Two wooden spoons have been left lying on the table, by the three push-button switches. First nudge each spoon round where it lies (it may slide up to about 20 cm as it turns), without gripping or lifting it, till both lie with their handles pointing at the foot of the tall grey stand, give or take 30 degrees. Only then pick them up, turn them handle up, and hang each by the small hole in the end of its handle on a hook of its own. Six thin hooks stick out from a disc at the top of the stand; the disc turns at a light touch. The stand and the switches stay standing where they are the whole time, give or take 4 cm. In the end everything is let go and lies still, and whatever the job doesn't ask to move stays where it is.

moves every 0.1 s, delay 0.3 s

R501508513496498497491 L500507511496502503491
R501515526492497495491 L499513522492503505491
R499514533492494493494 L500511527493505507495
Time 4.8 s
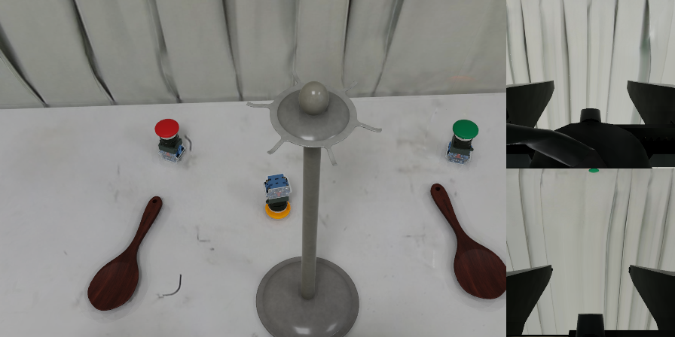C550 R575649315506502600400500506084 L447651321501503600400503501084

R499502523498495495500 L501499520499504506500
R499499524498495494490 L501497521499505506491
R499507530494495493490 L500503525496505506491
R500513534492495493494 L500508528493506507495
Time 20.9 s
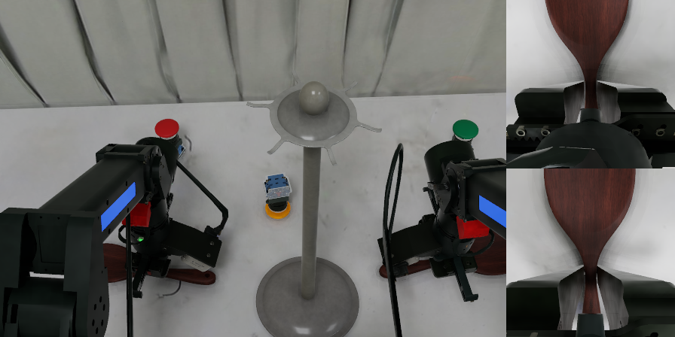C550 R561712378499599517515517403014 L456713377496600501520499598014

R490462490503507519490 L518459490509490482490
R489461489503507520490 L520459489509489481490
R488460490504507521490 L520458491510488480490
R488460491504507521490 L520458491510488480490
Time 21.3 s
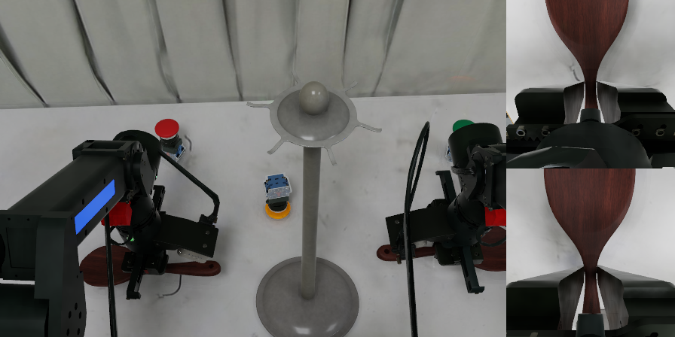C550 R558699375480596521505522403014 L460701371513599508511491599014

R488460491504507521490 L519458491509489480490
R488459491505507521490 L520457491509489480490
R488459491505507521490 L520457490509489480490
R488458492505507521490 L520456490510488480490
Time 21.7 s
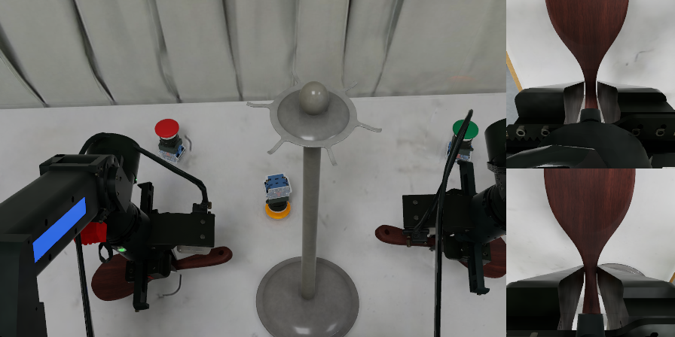C550 R554685370458587527490525404014 L467688365533592519494482598014

R488458492504507521490 L520455491510489479490
R488457492504507522490 L520455491510489479490
R488457492504508522490 L520455490510489479490
R488457492505508522490 L519454490510489480490
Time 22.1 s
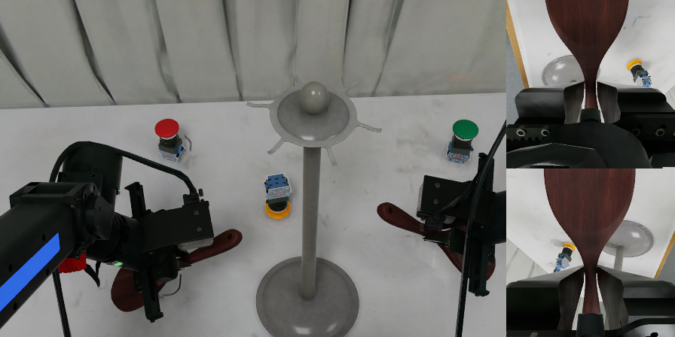C550 R549672366439571535475524406014 L473675360549580533476476594014

R489456492505507521490 L520453490510489480490
R490456492505507521490 L520452490510489479490
R490456492505507521490 L519452489510490479490
R490456492505507521490 L519452489510490479490
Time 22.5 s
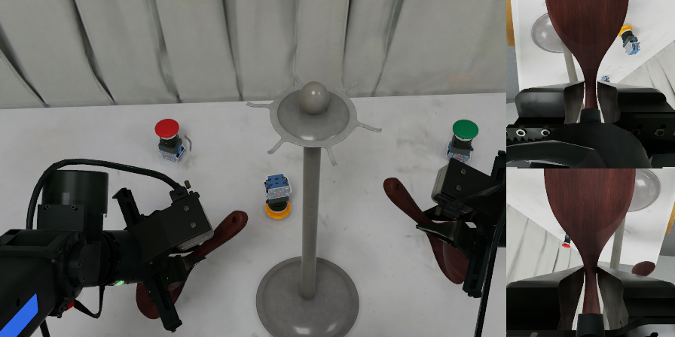C550 R544659361426551543461519410014 L480663354560564548457474587014

R490455493505507521490 L518451489510489479490
R488458494505506520490 L517451489510488480490
R487462495504504519490 L515451490510488480490
R487474500503500516490 L512459494509491481490
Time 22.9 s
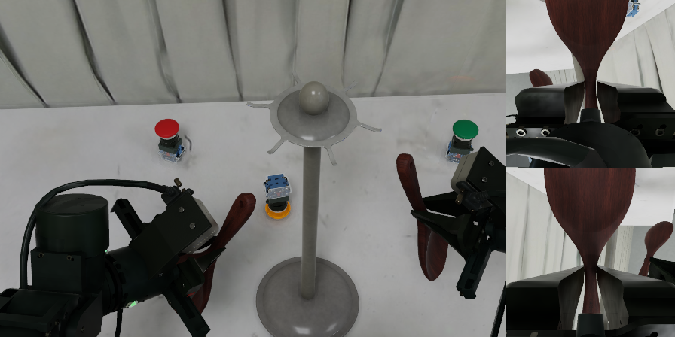C550 R540646357419529551449510414014 L487650349566544561441479578014

R488484504503497512490 L508468498508494484490
R490491504502497509490 L506474500507495487490
R492492503502498506490 L504476500506496489490
R496491503503500503490 L503480503506498490490
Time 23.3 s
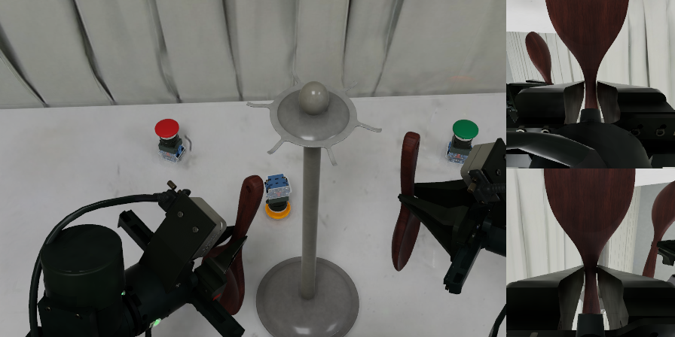C550 R534638356415511552448501414014 L493640346566526571430486570014

R500492502503501501490 L503484505506500490490
R501493502 L505487505505501490490
R502494502 L506486504505502489490
R502494502 L504485504506502490490
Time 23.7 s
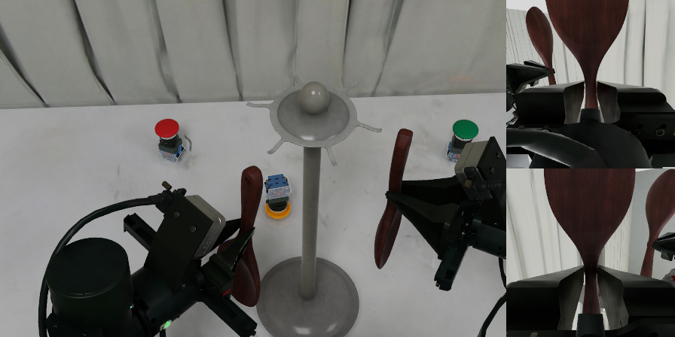C550 R532638356413506549451498413014 L495637347567517573428492568014

R502494503 L502485502505501493490
R502495503 L501484500505500496490
R502494503 L499486499504500497490
R502494502 L499487500504499498490
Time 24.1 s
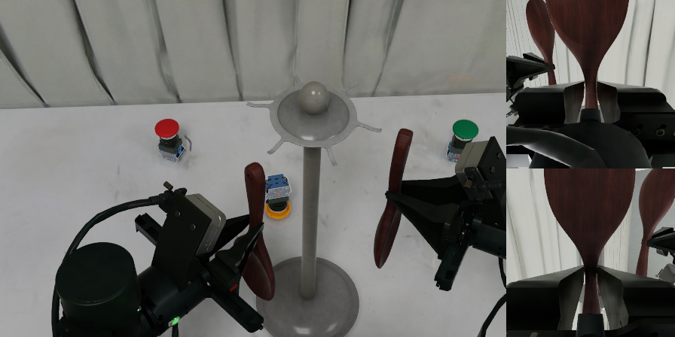C550 R532638356413506549451498413014 L497638348570510571429497570014

R502494502 L499488499503499498490
R502493503 L498488500503499498490
R502493503 L498488500503499498490
R502493503 L499488500503499498490
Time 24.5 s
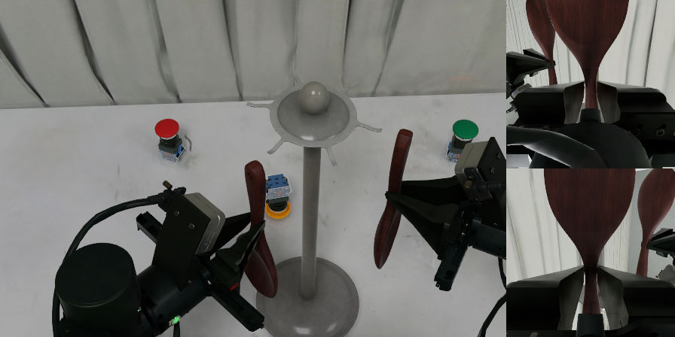C550 R532638356413506549451498413014 L497637348570509571429497570014

R502493503 L499488500503499498490
R502493503 L498488500503499498490
R502494503 L498488500503499498490
R502496502 L498488500503499498490
R501498501 L498488500504499498490
L498488500504499498490
L499489500503499498490
L499491500
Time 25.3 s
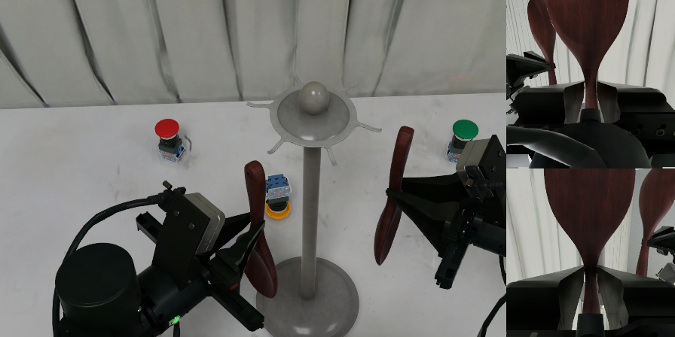C550 R532637356413506549451500413014 L497637348570508571429497570014

L499491500
L498491500
L498491500
L498491500
